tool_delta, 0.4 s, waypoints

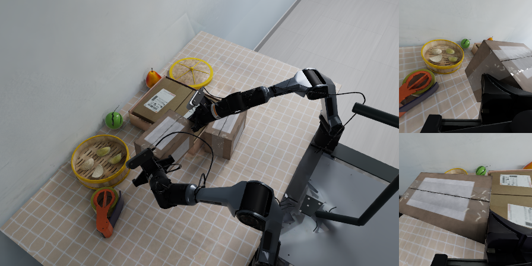R -43 940 783, -74 65 16, 34 17 92, 0. L -165 941 615, -33 51 80, 83 -26 50, 0. Camera 1140, 0 79 62, 100 0 0

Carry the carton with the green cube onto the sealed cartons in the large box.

R538513496515508498500 L522573548488500502500
